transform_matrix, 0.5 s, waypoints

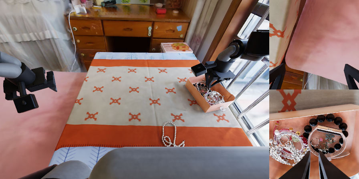R 448 -275 62, 0 0 -100, 99 11 0, 13. L 361 400 106, 23 10 -97, -43 90 -1, 89. Base. Camera 65 61 438, 69 -1 -73, -1 -100 0
right matrix: -0.109 0.994 0.001 0.448 0.994 0.109 0.000 -0.275 0.000 0.001 -1.000 0.062; gripper: 0.013
left matrix: -0.873 -0.431 0.227 0.361 -0.419 0.902 0.100 0.400 -0.248 -0.008 -0.969 0.106; gripper: 0.089
base: 0.000 0.000 0.000

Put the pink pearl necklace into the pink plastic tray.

right matrix: -0.391 0.920 -0.002 0.404 0.920 0.391 0.005 -0.232 0.006 0.000 -1.000 0.080; gripper: 0.030
left matrix: -0.873 -0.430 0.229 0.361 -0.419 0.903 0.099 0.400 -0.250 -0.009 -0.968 0.106
base: 0.000 0.000 0.001
